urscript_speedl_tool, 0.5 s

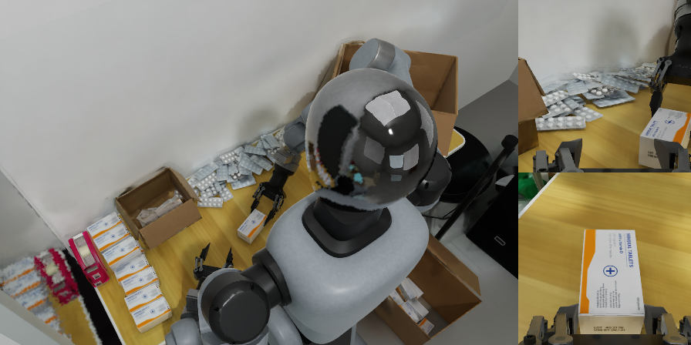R -3 1193 678, -44 66 -61, -81 0 58, 52. L -114 1131 549, 18 24 95, 98 0 -19, 63. Camera 1216, 0 81 59, 100 0 0

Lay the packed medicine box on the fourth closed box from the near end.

speedl(in_tool([0.031, 0.002, -0.002, -0.01, 0.00, 0.01]), a=5) # right
rq_move(137) # right
speedl(in_tool([-0.007, -0.032, -0.034, 0.15, -0.07, -0.06]), a=5) # left
rq_move(95) # left
